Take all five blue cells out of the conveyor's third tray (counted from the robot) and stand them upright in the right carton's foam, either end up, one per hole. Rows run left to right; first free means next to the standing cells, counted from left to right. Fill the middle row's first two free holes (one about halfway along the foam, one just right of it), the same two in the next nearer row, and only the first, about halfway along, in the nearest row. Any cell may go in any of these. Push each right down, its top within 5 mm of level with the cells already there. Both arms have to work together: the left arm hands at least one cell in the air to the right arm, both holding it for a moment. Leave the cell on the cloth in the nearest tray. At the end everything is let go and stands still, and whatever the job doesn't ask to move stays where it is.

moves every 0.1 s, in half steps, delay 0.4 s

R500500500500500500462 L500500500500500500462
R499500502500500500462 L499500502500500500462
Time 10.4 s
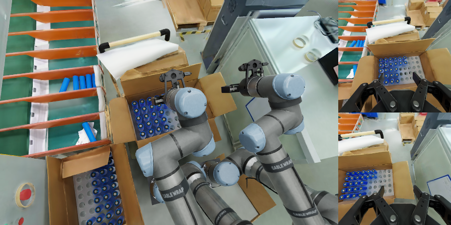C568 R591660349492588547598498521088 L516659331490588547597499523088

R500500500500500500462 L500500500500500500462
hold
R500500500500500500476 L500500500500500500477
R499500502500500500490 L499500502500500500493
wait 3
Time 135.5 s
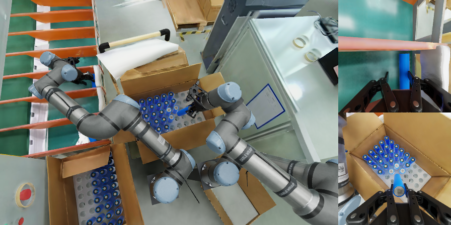C568 R549698333473595514547500588035 L391758401534593513591464520063

L481496494497500507500
L485490494
L489484496
L503480499498500499500
L516476502497500497500
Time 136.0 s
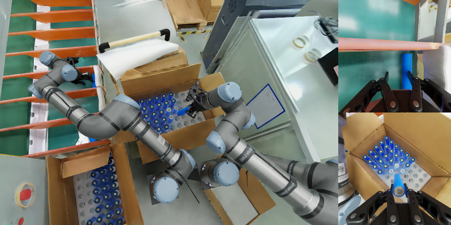C568 R549698333473595514547500588035 L389758401531594512592467520063

L526474504496502494500
L534470507494502493500
L536468508494502493500
L527476507493502495500
L520486504495502496500
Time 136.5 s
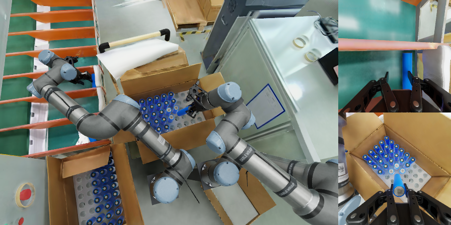C568 R549698333473595514547500588035 L389756400531595511592468520063

L510492502
L504496500
hold
hold
hold
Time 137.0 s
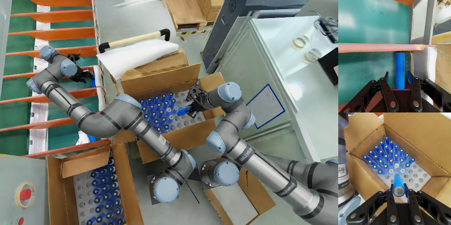C568 R549698333473595514547500588035 L393752402533594508592466520063

hold
L501512503504500500500
L503532503510496497500
L506544502513496494500
L504534501512496496500
L502522501510496497500
L500510500
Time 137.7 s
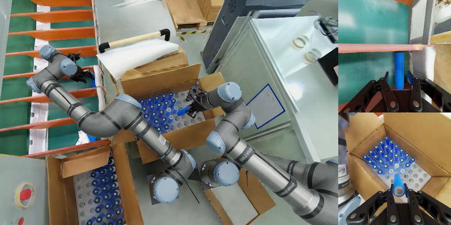C568 R549698333473595514547500588035 L394753402534594508592465520063

hold
hold
L498496499
L498496499
L498496499
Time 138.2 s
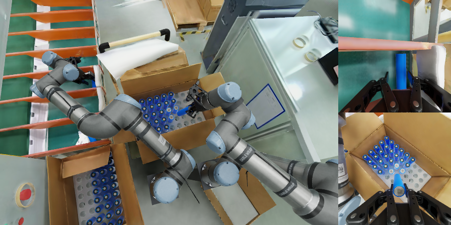C568 R549698333473595514547500588035 L394758402536593513591462520063

L498496499
L498496499
hold
hold
hold
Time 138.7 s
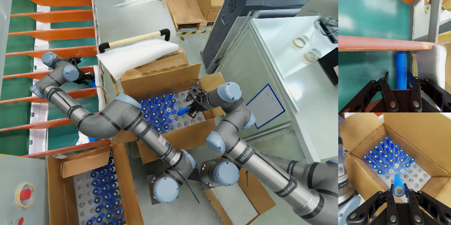C568 R549698333473595514547500588035 L394758402536593514590462520063

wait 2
L500506500
L500512500
L500514500
L500514500
L502514501
L502514501
L500512500
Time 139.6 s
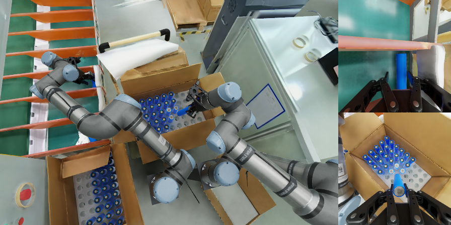C568 R549698333473595514547500588035 L394757402535593514591463520063

L498510499
L494506498497500501500
L493504497
L489502496499500504500
L489502496498500506500
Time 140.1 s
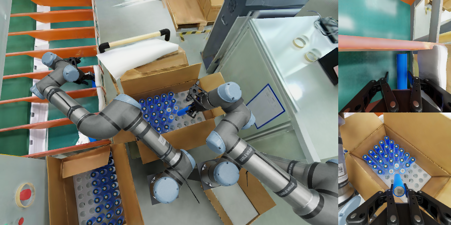C568 R549698333473595514547500588035 L394758402535593514591463520063

L488502497498500506500
L486500497498500506500
L486498497498502506500
L486498497498502506500
L484498496498502506500
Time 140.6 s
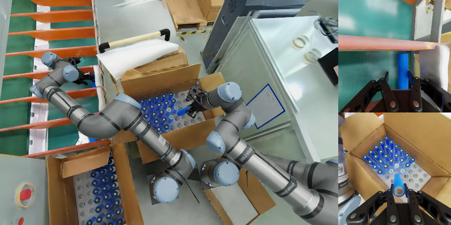C568 R549698333473595514547500588035 L393758402534593513591464520063

L486498497498500506500
L486500497498500506500
L484500496500500506500
L484500498499500508500
L484500498499500508500
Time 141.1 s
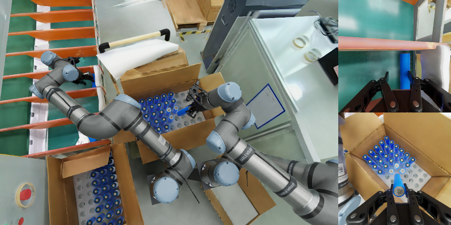C568 R549698333473595514547500588035 L391757401531594512592467520063

L484498496499500508500
L484498496497500507500
L488494497
L492488499
L504480501498502499500
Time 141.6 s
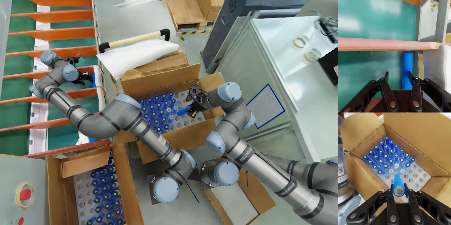C568 R549698333473595514547500588035 L388757401528595512593470521063

L517478505497502497500
L529476507494502493500
L538474509492504493500
L539474509493504491500
L532484506494502493500
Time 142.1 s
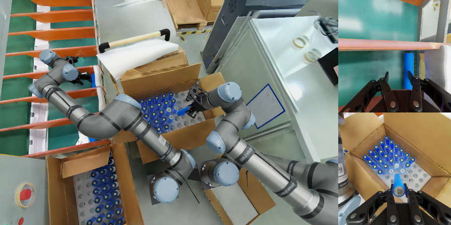C568 R549698333473595514547500588035 L387756400526596511594472521063

L522492504496502494500
L514498503
L509502504
L506504502
L504504501
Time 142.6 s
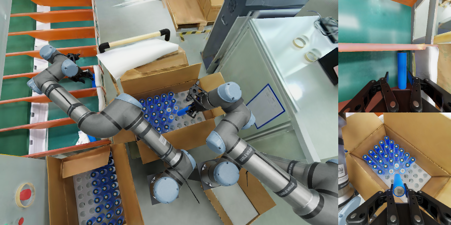C568 R549698333473595514547500588035 L392751401530595507593470521063

L504504501
L502504501
hold
hold
hold
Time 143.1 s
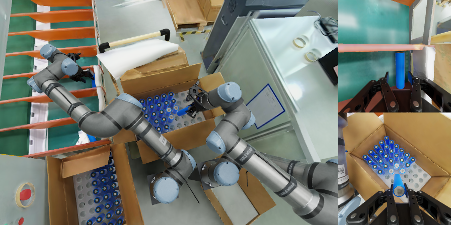C568 R549698333473595514547500588035 L393751401531595507593469521063

hold
L500512500
L504532501501500496500
L506544502501500492500
L506538500501500492500
L504528500
L501514498
L500506500
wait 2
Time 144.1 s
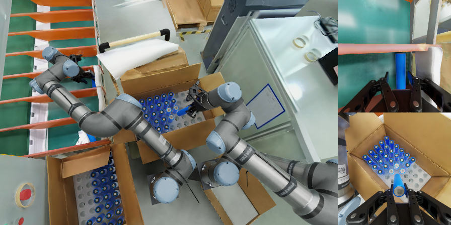C568 R549698333473595514547500588035 L394756402533594507592466520063

hold
hold
hold
L499506497
L499512497
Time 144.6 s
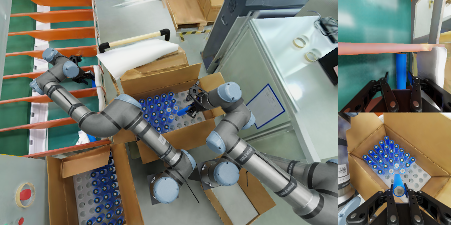C568 R549698333473595514547500588035 L394757402534594507592465520063

L498514499
L498514499
L500512500
L501512498
L498508499499500502500
L496506499
L493502497499500504500
L491500496
L489498496500500506500
